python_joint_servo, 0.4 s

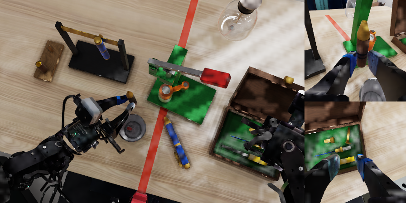R joints 17 46 -32 99 31 -44 -80, 283 -262 129, 26 -28 -92, -29 -94 21, 23. L joints -2 -37 54 72 -39 -4 -35, 277 72 102, 80 -58 -16, -56 -81 16, 15. Camera 135 -21 818, 21 6 -98, 27 -96 0
right.servo_j([0.295, 0.796, -0.565, 1.734, 0.543, -0.773, -1.397])
right.gripper.move(0.023)
left.servo_j([-0.027, -0.646, 0.948, 1.260, -0.679, -0.067, -0.619])
left.gripper.move(0.015)

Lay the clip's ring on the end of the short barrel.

right.servo_j([0.241, 0.606, -0.454, 1.496, 0.461, -0.759, -1.291])
right.gripper.move(0.024)
left.servo_j([0.026, -0.726, 0.917, 1.416, -0.786, 0.003, -0.445])
left.gripper.move(0.000)
